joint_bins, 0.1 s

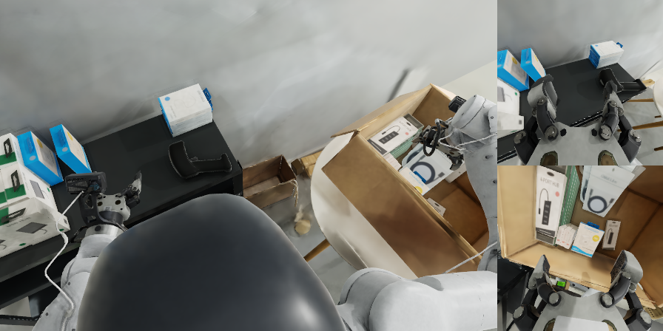R joints -144 -24 169 -90 -18 41 87, 230 -708 302, 19 -24 -95, -89 -44 -6, 119. L joints 49 -49 -44 -123 47 34 -34, 517 81 398, 90 -38 -21, -39 -92 1, 85. Camera 77 -36 1081, 41 -22 -88, -48 -88 0

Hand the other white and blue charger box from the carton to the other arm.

135 130 113 142 140 135 121 254 128 128 128 128 128 128 128 181
